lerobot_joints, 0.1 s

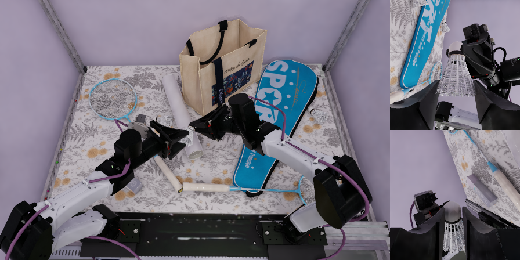R joints 34 84 55 0 -21 86, 299 15 211, 47 75 -46, -35 -32 -88, 24. L joints -35 58 26 19 10 -87, 250 53 220, 69 -69 -21, 14 -16 98, 48. Camera -176 -14 975, 51 4 -86, 2 -100 -3
{"right_j1.pos": 34.3, "right_j2.pos": 84.5, "right_j3.pos": 55.1, "right_j4.pos": -0.3, "right_j5.pos": -20.6, "right_j6.pos": 86.3, "right_grip.pos": 28, "left_j1.pos": -35.3, "left_j2.pos": 58.3, "left_j3.pos": 26.4, "left_j4.pos": 19.0, "left_j5.pos": 9.7, "left_j6.pos": -86.9, "left_grip.pos": 58}

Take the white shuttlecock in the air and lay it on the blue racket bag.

{"right_j1.pos": 34.3, "right_j2.pos": 84.5, "right_j3.pos": 55.1, "right_j4.pos": -0.3, "right_j5.pos": -20.6, "right_j6.pos": 86.3, "right_grip.pos": 21, "left_j1.pos": -35.5, "left_j2.pos": 58.4, "left_j3.pos": 26.2, "left_j4.pos": 19.1, "left_j5.pos": 9.7, "left_j6.pos": -86.9, "left_grip.pos": 49}
